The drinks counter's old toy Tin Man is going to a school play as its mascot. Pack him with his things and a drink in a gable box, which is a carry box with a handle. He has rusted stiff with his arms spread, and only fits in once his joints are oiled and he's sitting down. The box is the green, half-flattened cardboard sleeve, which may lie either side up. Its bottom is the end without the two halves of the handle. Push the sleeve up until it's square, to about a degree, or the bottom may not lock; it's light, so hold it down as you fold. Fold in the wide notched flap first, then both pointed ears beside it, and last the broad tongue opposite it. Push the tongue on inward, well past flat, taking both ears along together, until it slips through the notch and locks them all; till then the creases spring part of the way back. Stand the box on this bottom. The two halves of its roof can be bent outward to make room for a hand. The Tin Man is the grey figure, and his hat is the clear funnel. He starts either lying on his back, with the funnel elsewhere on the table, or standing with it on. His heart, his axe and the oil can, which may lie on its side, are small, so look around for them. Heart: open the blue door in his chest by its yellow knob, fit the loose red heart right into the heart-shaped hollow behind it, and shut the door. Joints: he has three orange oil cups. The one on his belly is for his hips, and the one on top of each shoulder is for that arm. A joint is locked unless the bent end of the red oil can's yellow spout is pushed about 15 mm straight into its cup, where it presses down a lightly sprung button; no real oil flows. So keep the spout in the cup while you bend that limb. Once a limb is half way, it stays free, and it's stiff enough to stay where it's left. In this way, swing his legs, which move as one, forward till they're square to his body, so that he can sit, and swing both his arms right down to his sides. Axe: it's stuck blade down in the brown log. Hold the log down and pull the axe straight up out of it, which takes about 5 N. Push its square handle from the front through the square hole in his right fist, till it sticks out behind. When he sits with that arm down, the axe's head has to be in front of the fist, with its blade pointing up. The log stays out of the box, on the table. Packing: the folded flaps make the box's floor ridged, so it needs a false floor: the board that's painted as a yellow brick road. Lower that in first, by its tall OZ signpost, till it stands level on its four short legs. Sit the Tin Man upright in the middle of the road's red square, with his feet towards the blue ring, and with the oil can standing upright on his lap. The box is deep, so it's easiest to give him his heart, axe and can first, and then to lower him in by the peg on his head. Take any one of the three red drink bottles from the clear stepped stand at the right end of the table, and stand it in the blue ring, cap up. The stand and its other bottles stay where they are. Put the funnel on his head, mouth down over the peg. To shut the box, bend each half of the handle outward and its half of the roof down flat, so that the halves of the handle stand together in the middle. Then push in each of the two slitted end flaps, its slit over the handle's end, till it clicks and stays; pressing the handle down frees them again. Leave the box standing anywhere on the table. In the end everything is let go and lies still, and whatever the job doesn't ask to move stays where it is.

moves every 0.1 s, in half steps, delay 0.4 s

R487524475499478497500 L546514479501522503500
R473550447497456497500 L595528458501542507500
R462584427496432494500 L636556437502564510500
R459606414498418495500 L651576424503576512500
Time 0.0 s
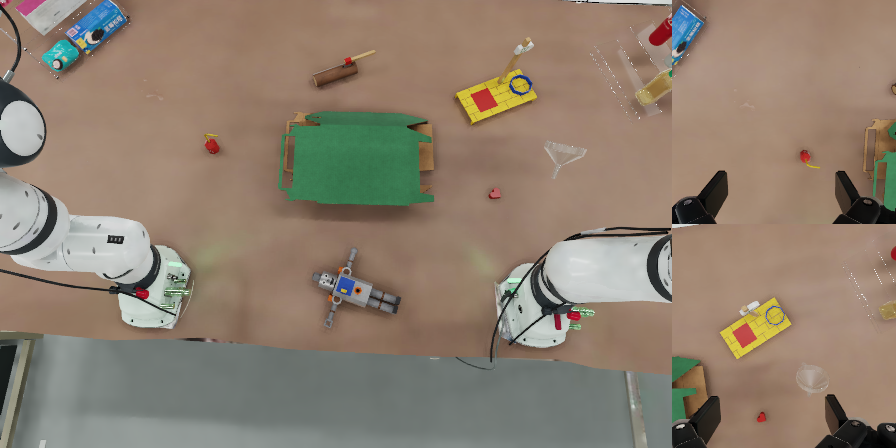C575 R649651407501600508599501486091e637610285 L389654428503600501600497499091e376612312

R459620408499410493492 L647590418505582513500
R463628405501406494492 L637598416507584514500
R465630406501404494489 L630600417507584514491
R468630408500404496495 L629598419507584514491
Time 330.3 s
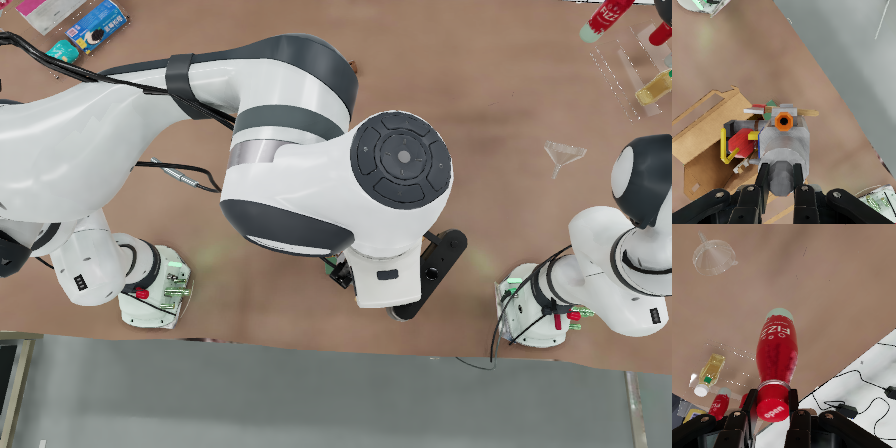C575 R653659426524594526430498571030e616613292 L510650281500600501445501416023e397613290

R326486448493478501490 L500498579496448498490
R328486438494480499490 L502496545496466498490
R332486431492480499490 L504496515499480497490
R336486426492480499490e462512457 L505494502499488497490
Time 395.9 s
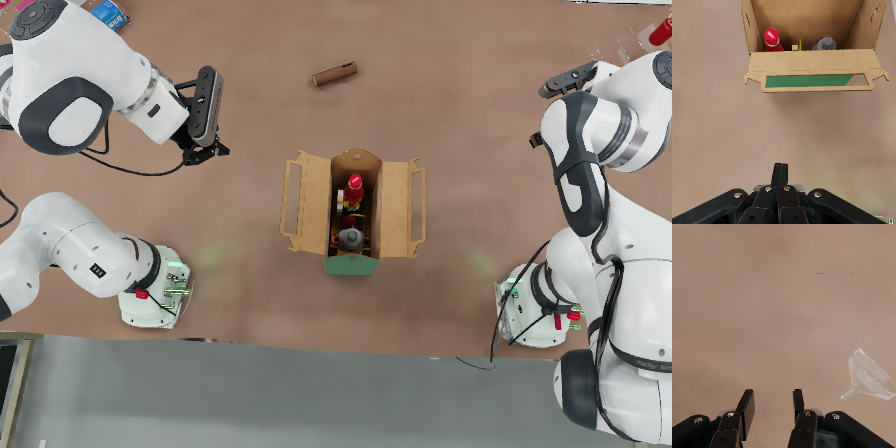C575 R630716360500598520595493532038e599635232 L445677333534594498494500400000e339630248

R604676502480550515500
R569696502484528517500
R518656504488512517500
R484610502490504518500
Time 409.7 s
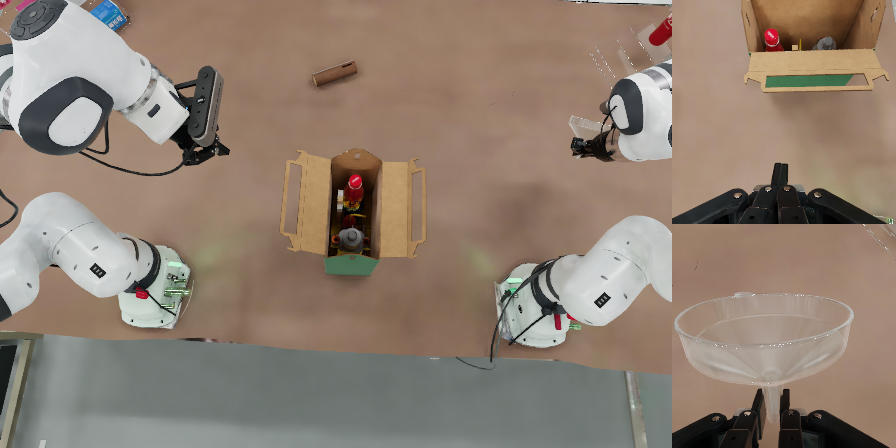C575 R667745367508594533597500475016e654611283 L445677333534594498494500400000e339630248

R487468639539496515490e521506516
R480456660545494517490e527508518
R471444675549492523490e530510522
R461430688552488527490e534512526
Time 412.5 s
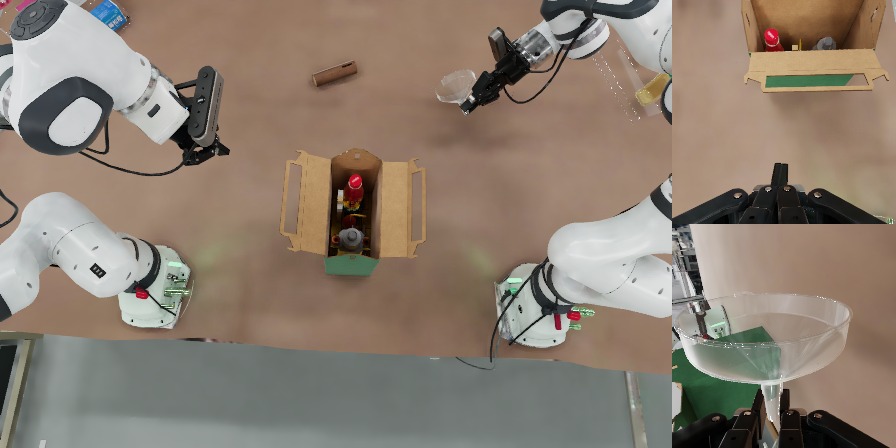C575 R591741388438549439560580504016e652635335 L445677333534594498494500400000e339630248

R614462445455470417490e428528525
R600452461461476424490e437524520
R584446473469480432490e443522515
R567446481473484442490e452520514
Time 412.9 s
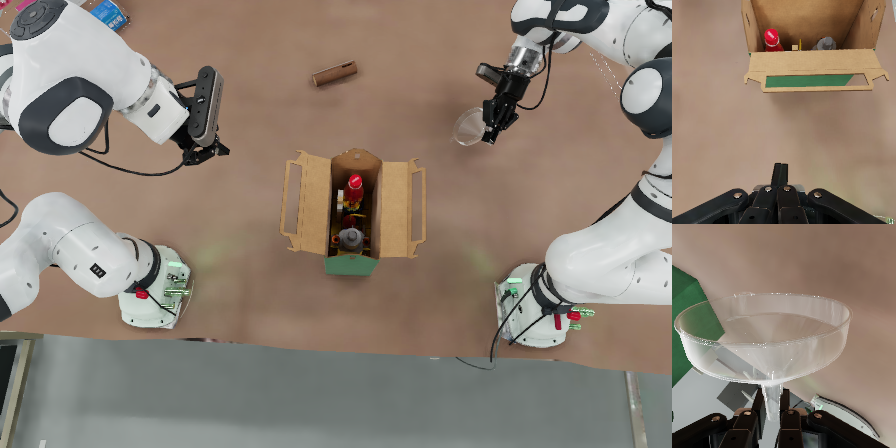C575 R609745372476547415588547501016e642639340 L445677333534594498494500400000e339630248

R551450487478488455490e460518511
R533458490482494470490e472514510
R519466491486498483490e482512507
R510472491486500492490
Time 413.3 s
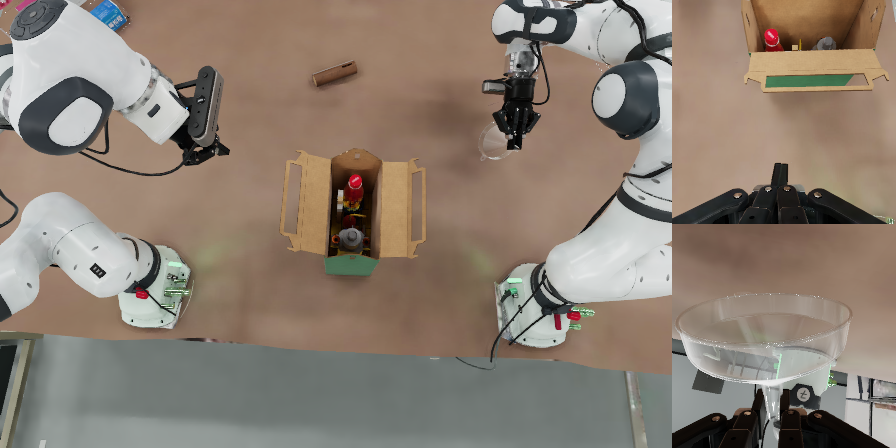C575 R623741367503539408599512508016e634641342 L445677333534594498494500400000e339630248

R506474492489500495490
R503476493488502497490
R503476493490500498490
R501476492489500500490
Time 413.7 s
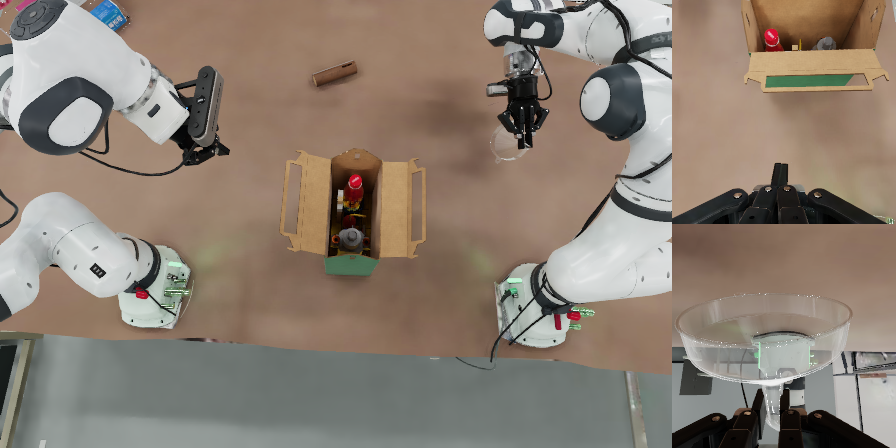C575 R627739367510535407599500511016e631642343 L445677333534594498494500400000e339630248

R501476492489500500490
R502476490489500500490
R502476490489500500490
R502476490489500500490
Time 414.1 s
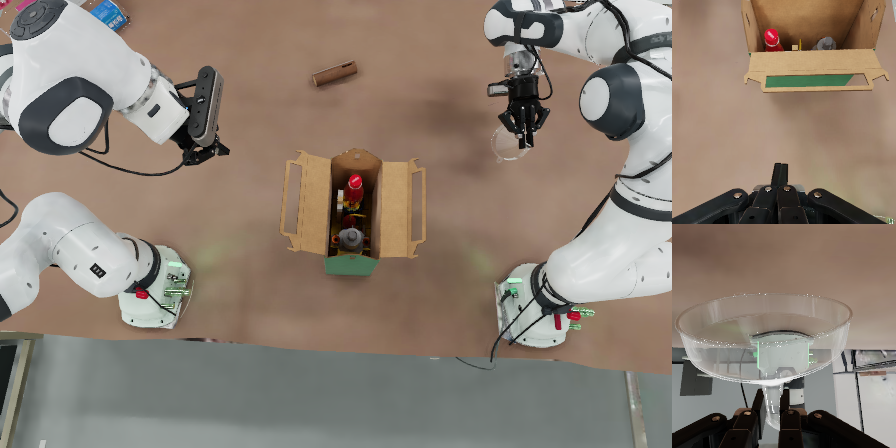C575 R627739367510535407599500511016e631642343 L445677333534594498494500400000e339630248

R502476490489500500490
R502476490489500500490
R501480494491500500490
R499488497493500501490
R498494499
R498496499
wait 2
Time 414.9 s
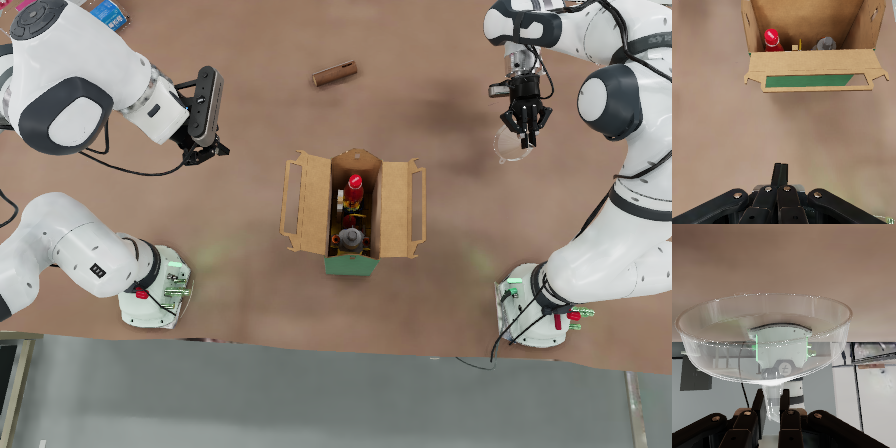C575 R628736366511532406599498511016e630643343 L445677333534594498494500400000e339630248

hold
hold
hold
R496500498
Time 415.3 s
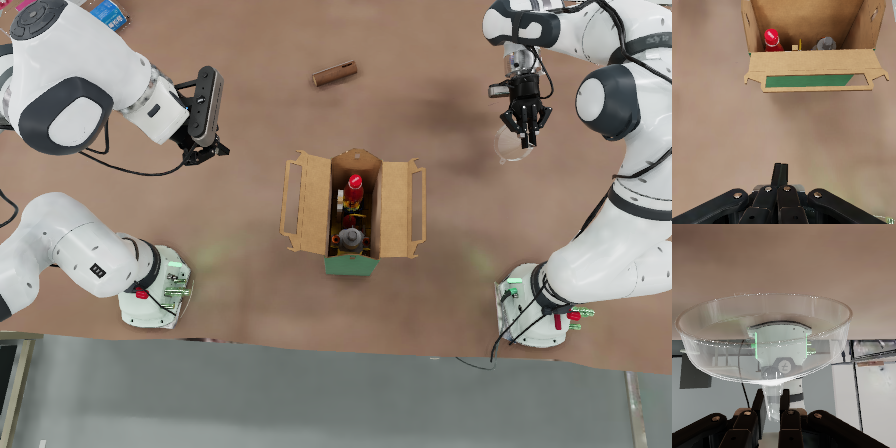C575 R628736366511531406599498511016e630643343 L445677333534594498494500400000e339630248

R496502498
R496502498
R496524498
R498548499
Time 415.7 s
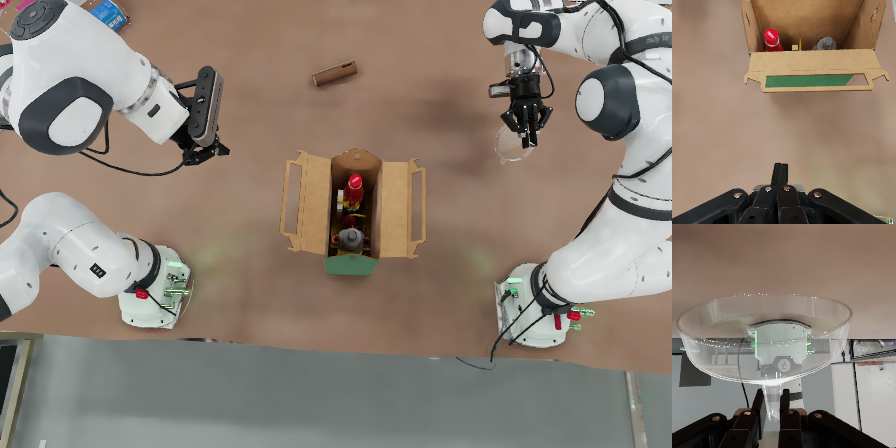C575 R628736366511531405599499511016e630643343 L445677333534594498494500400000e339630248

R499570502
R498586504
R499576506
R498560505
R497544507506502501490
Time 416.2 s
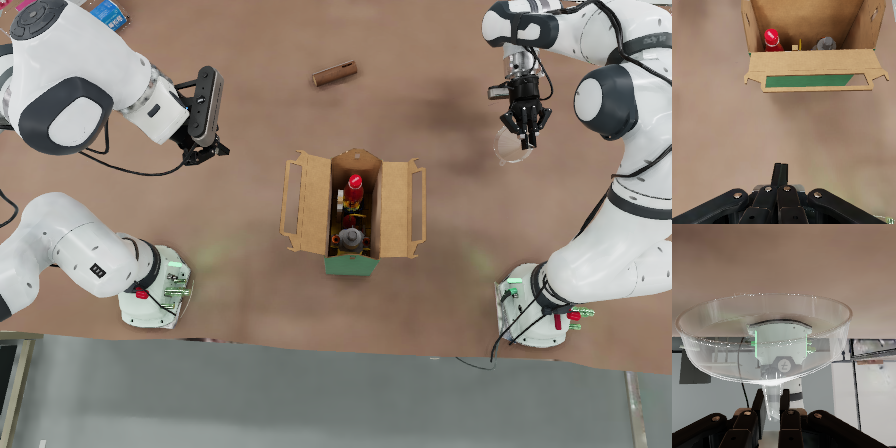C575 R628739365511529405599500511016e630645345 L445677333534594498494500400000e339630248

R497534507508502501490
R497532507508502501490
R497532507506502501490
R496532520506502501490
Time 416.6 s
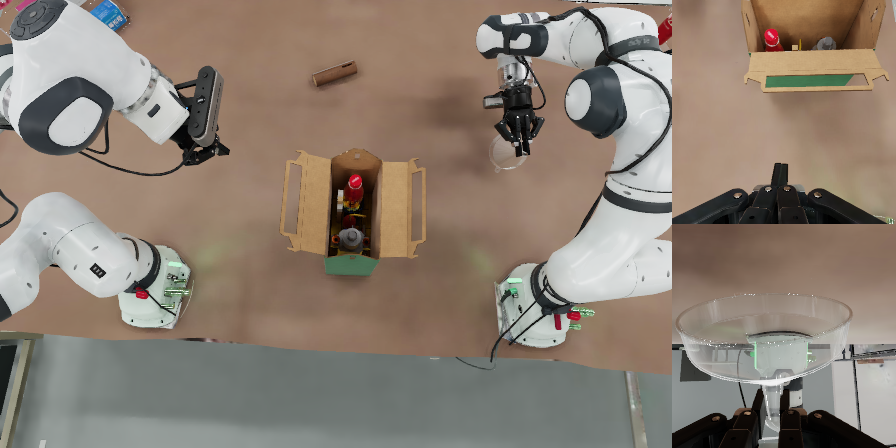C575 R628748365511528404599500511016e629650348 L445677333534594498494500400000e339630248

R492532534506502501490
R492528542506502501490
R492524544
R491518542
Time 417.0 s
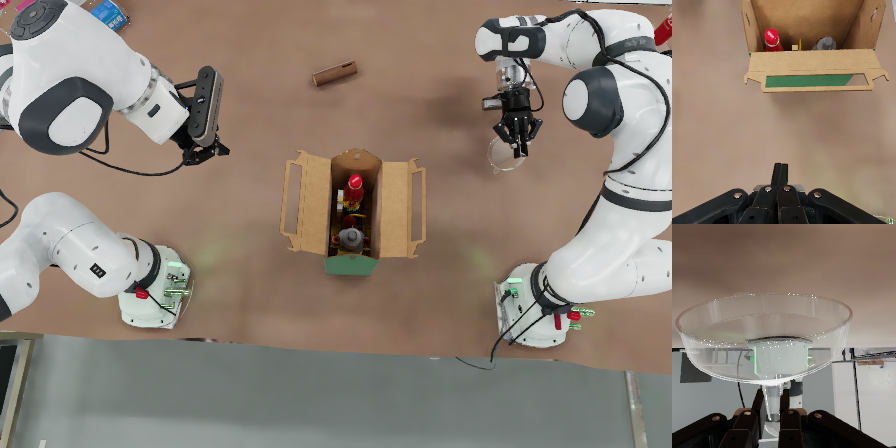C575 R628750366511528405599499511016e629652349 L445677333534594498494500400000e339630248

R491518540
R491522540
R491526540
R491530540
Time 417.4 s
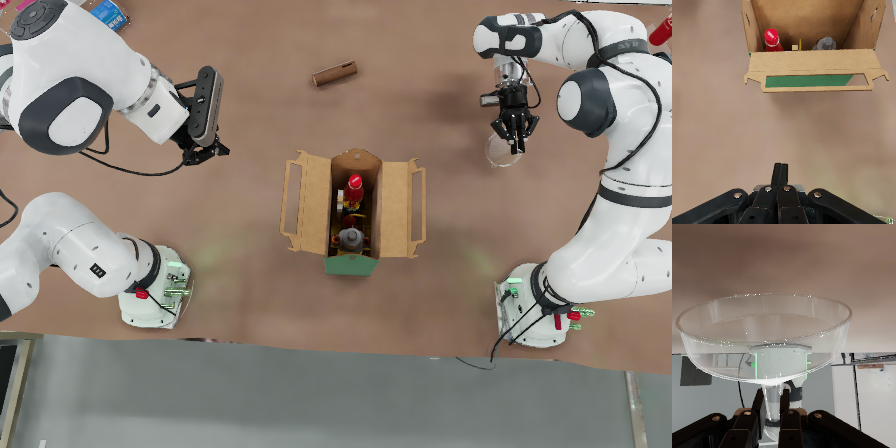C575 R628752370511529405599499511016e629656351 L445677333534594498494500400000e339630248

R491534540
R491538540506502501490
R492542538508502501490
R493544536508502501490
